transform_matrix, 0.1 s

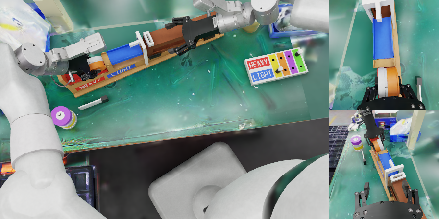R 504 -95 195, 39 82 -42, 90 -43 -1, 70. L 588 135 114, 5 -51 -86, -98 14 -14, 36. Camera 192 124 948, 19 -12 -97, -53 -85 0
right matrix: 0.190 0.901 0.389 0.504 0.378 -0.433 0.818 -0.095 0.906 -0.009 -0.423 0.195; gripper: 0.070
left matrix: -0.191 -0.980 0.054 0.588 -0.850 0.137 -0.509 0.135 0.491 -0.143 -0.859 0.114; gripper: 0.036

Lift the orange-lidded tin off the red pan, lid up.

right matrix: 0.189 0.902 0.389 0.503 0.378 -0.432 0.819 -0.094 0.906 -0.008 -0.422 0.193; gripper: 0.071
left matrix: -0.188 -0.981 0.053 0.587 -0.850 0.135 -0.510 0.136 0.492 -0.141 -0.859 0.114; gripper: 0.023
